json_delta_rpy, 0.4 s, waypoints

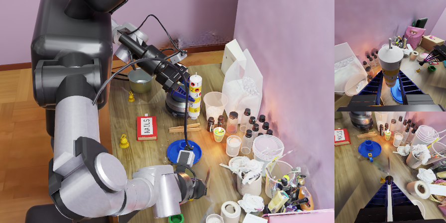R 297 -238 102, 42 59 -69, 88 -44 15, 10. L 349 33 234, 71 -61 -36, -65 -76 2, 40. Camera 104 -983 1110, 11 73 -67, 99 -14 0

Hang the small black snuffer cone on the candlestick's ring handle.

{"right": {"position": {"x": -26.5, "y": 21.7, "z": -2.6}, "rotation": {"roll": 0.3, "pitch": -7.6, "yaw": -14.7}, "grip": 0.00}, "left": {"position": {"x": 0.0, "y": 0.0, "z": -0.1}, "rotation": {"roll": -0.2, "pitch": 0.4, "yaw": 0.1}, "grip": 0.00}}
